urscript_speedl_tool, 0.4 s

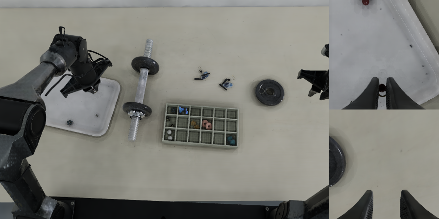R 433 749 336, 1 100 3, 93 0 -36, 26. L -233 796 378, -1 100 -2, 76 2 64, 7. Camera 855, -1 93 36, 100 1 0

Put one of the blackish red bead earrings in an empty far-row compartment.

speedl(in_tool([0.000, 0.000, 0.000, 0.00, 0.00, 0.00]), a=5) # right
rq_move(190) # right
speedl(in_tool([-0.007, 0.006, -0.016, 0.01, 0.01, 0.02]), a=5) # left
rq_move(250) # left
